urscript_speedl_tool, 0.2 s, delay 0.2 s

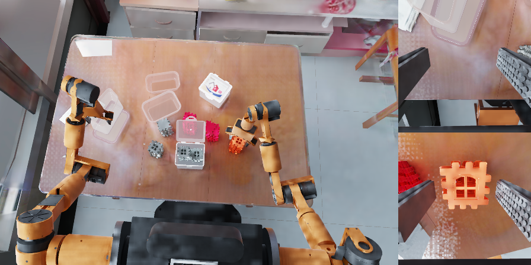R 177 1285 364, -1 100 0, 90 1 -43, 66. L -385 1165 408, -1 100 -1, 100 1 -6, 72. Camera 1376, 1 95 30, 100 -1 0

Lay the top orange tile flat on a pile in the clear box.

speedl(in_tool([0.002, -0.001, 0.001, 0.00, 0.00, 0.00]), a=5) # right
rq_move(89) # right
speedl(in_tool([-0.033, 0.121, 0.036, 0.00, -0.01, -0.64]), a=5) # left
rq_move(22) # left
